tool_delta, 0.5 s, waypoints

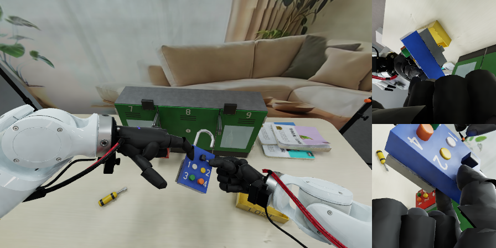R 54 375 236, -80 -47 37, 37 -87 -32, 21, tips -3 -137 189, -3 -165 188, -20 -127 109, -5 -129 101, 11 -124 92. L -39 332 185, 59 58 -56, 46 33 82, 93, tips -62 75 188, -55 183 194, -34 122 110, -15 126 105, -3 128 97. Camera 613, -1 70 71, 100 1 0

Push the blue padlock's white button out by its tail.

R504508499475484510479t499499500i500500500 L497494501502457506502t501500500i501499500r500500500
